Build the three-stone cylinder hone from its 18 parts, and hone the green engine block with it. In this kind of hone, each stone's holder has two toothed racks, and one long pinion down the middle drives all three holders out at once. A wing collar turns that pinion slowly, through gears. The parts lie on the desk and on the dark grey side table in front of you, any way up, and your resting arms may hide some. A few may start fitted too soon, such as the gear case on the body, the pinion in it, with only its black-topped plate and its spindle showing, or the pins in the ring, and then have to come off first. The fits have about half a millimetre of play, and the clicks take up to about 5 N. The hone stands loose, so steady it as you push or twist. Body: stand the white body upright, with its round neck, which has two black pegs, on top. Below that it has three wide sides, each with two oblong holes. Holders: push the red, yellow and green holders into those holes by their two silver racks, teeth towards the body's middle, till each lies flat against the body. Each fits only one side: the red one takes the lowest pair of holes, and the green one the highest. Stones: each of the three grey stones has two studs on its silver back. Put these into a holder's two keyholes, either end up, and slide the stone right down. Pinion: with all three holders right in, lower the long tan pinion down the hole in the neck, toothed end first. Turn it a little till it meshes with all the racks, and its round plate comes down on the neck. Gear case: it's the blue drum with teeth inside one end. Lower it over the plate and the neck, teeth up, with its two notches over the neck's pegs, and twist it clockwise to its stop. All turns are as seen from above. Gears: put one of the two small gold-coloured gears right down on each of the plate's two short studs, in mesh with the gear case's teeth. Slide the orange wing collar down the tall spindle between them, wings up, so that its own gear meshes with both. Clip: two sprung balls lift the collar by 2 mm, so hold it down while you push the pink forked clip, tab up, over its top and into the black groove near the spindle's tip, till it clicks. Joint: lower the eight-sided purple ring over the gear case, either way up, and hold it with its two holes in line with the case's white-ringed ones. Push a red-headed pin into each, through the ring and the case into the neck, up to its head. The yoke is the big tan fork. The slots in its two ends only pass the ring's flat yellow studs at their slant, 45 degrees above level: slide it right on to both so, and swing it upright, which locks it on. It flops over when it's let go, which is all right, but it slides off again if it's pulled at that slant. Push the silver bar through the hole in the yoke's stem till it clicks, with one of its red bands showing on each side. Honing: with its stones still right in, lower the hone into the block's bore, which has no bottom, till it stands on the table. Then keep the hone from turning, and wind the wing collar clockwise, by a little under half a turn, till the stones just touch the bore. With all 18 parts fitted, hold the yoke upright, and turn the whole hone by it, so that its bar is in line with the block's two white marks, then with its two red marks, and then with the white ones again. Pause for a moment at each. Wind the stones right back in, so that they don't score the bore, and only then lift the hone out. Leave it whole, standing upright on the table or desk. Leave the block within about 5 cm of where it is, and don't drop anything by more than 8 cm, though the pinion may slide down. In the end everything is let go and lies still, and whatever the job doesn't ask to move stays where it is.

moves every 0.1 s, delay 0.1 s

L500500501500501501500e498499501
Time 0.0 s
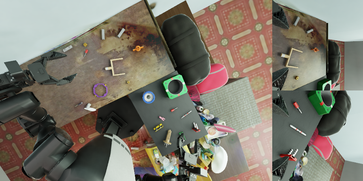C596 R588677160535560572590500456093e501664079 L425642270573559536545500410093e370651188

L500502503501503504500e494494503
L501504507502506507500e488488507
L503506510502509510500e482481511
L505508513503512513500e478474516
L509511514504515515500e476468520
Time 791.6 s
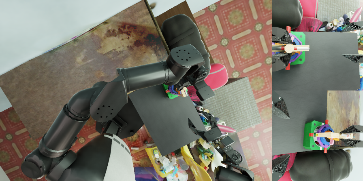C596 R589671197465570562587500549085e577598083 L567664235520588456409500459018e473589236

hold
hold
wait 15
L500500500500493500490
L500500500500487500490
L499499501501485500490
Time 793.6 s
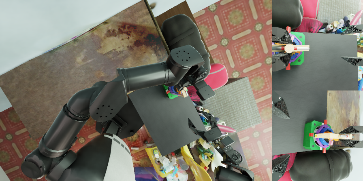C596 R589671197465570562587500549085e577598083 L567664235523587457412499452018e473588237

L499500500501484500490
L499500500501485500490
L500499500500485500490
L500499501500484500490
L500499501500484500490e490500507
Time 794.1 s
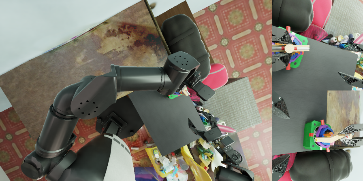C596 R589671197465570562587500549085e577598083 L568664235534588466430499428018e466581241

L500499501500485500490e492503507
L501499500500485499490
L501499500500484499490
L501499500500484500490
L501499501500485500490
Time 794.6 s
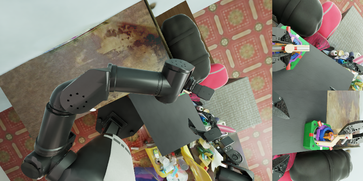C596 R589671197465570562587500549085e577598083 L568664236542588478455499411018e463581243

L501499501500485499490
L501499501500484499490
L501499501500484500490
L502499501500484500490
L502499502501484499490
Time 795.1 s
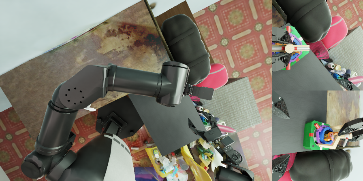C596 R589671197465570562587500549085e577598083 L568664236547588491483499402018e463584244

L502500502501484499490
L502500502500484499490
L502499502500484499490
L502499503500484499490
L502500502500484499490
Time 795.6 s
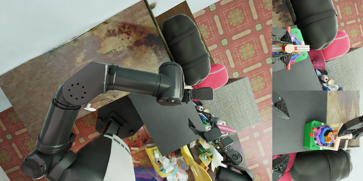C596 R589671197465570562587500549085e577598083 L568664236547588506513500401018e463588245

L502500502500484499490
L502500502500484499490
L501500503500484500490
L501500502501491500490e501499499
hold
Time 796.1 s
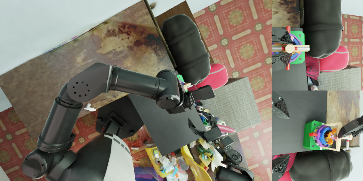C596 R589671197465570562587500549085e577598083 L568664237544588518539499408018e463592245

hold
hold
hold
hold
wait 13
L499500501500494500490
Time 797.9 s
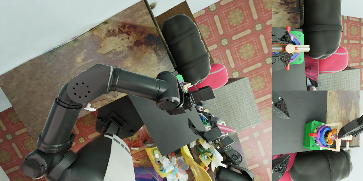C596 R589671197465570562587500549085e577598083 L568664237544588519540500408018e463591245

L499500501500489500490
L499501499500488500490
L499501499500487500490
L499501498499487500490
L499501498499488500490
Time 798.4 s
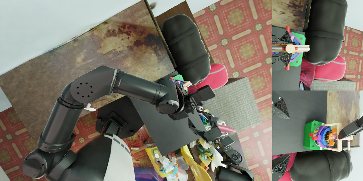C596 R589671197465570562587500549085e577598083 L568664238539587528558500419018e463594245

L497501502493493495490
L494501506488499490490
L491502510485500488490e460507523
L490503509485500488490e461507519
L490504508485500488490
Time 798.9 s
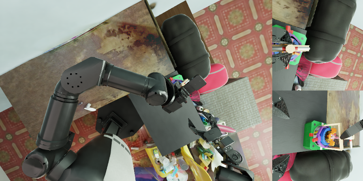C596 R589671197465570562587500549085e577598083 L566665241549586517563479425018e453598250

L491504508484500488490
L491505508484500488490
L491506508485500488490
L491507506485500488490
L492507506485500489490
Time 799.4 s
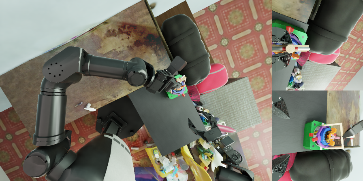C596 R589671197465570562587500549085e577598083 L562667245567574495554447435018e436604256

L494505503491500494490e486504502
L495505504492499494490e489503501
L495506502490500492490
L494507504490500493490
L495507502490500494490
